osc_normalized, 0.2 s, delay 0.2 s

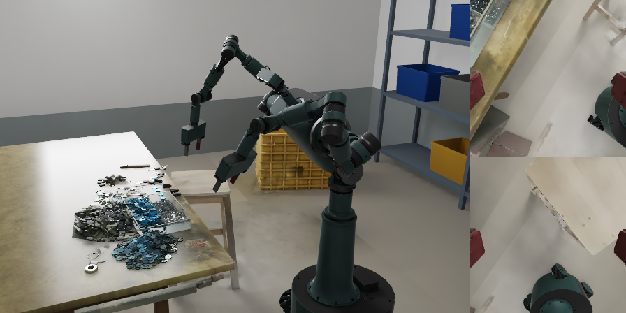R 600 -540 10, 6 -15 -99, -78 -62 4, 86. L 656 199 135, 27 -42 -87, -84 -55 0, 86. Base. Camera 1120 1710 817, -30 -89 -34, -95 31 0

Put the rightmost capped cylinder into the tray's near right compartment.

[0.097, 0.211, 0.096, -0.019, -0.030, -0.069, -1.00, 0.000, 0.000, 0.000, 0.000, 0.000, 0.000, -0.98, 0.000, 0.000, 0.000]
